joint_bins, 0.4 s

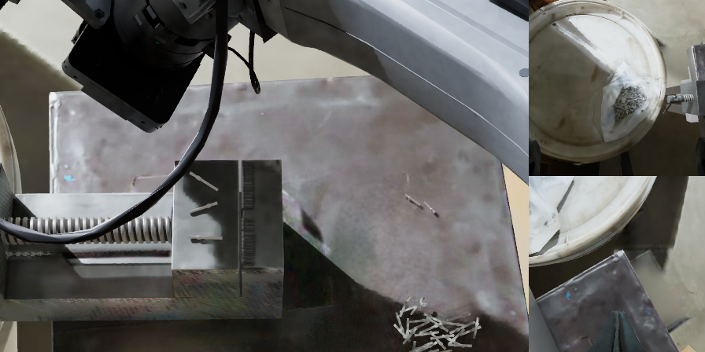R joints 42 137 121 -47 -11 -22, 407 94 72, 20 43 -88, 91 -41 1, 1. L joints 12 76 97 -83 7 11, 273 348 310, 49 -2 -87, -2 -100 1, 98. Camera -2 -1 707, 47 -1 -88, 0 -100 1

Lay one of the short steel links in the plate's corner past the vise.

132 139 124 142 131 133 0 128 128 128 128 128 128 255
